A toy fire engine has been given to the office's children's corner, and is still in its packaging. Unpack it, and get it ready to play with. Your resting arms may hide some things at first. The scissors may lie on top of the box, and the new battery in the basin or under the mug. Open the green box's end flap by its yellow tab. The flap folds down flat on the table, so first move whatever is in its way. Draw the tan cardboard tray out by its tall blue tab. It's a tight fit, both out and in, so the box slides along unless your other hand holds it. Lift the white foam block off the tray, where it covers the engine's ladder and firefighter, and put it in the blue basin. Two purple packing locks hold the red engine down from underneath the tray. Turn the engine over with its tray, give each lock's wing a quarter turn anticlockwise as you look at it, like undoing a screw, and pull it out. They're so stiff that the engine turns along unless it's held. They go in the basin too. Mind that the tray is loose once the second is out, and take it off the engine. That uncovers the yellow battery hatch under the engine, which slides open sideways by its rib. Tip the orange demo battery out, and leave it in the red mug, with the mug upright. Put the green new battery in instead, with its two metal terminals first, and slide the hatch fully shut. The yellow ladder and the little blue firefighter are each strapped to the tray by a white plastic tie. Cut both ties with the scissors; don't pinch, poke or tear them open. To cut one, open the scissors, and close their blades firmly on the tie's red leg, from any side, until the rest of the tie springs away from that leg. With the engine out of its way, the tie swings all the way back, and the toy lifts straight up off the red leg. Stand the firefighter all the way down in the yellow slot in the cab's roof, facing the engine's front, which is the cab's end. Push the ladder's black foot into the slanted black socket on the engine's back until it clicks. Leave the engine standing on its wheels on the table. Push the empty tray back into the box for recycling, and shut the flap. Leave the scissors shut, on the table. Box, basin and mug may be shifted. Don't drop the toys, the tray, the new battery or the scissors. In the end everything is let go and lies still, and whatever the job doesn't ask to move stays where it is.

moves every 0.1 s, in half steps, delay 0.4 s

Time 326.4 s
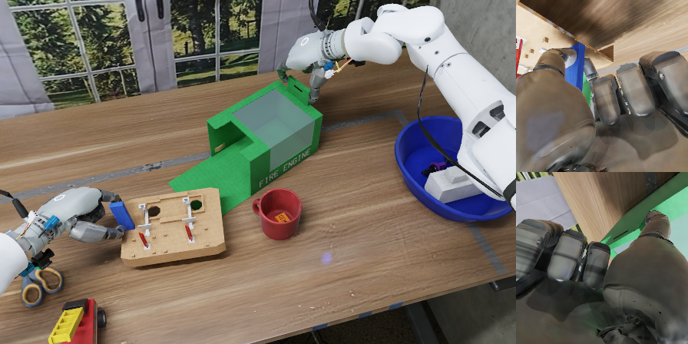C553 R528673443518595527565510424066e579603336 L433690364547588511479499598008e410633241

L539482516491470501495
L548496534494470513495
L552510541499476516495
L551518539503484518495
L537520536504488516495
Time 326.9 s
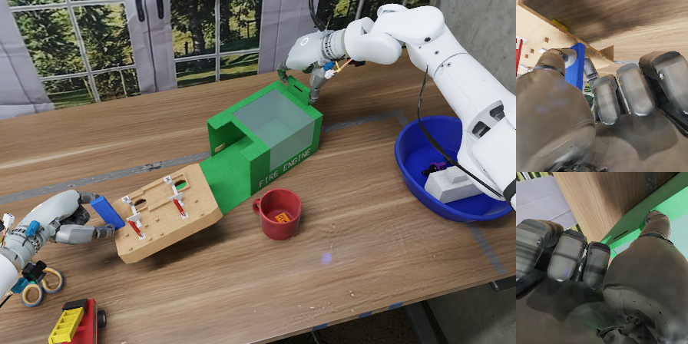C553 R528673443518595527565510424066e579603336 L433683361554583515456512589008e408632228

L525508522502494507495
L516508515505496506495
L507510517505494510495
L510516516503494509495
L510512514504496507495
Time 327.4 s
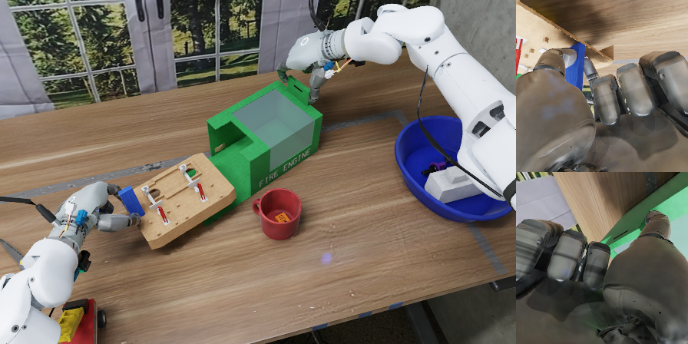C553 R528673443518595527565510424066e579603336 L441688370539589523440506579008e413639231

L507508512505498506495
L505508512503498505495
L503510511503496505495
L503508511503496505495
L504506507
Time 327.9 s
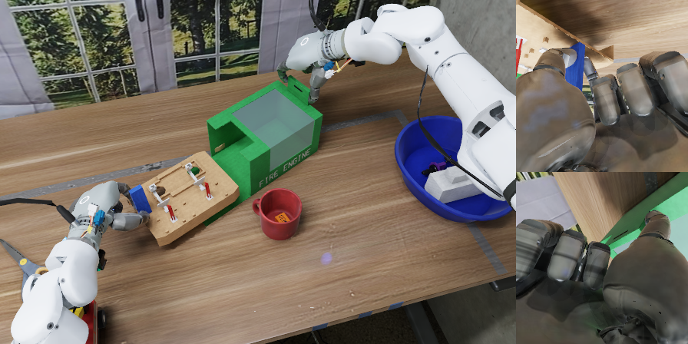C553 R528673443518595527565510424066e579603336 L443691373531591528436498577008e416642233

L500500506
L499496504
L497494503
L499494504
L499496502
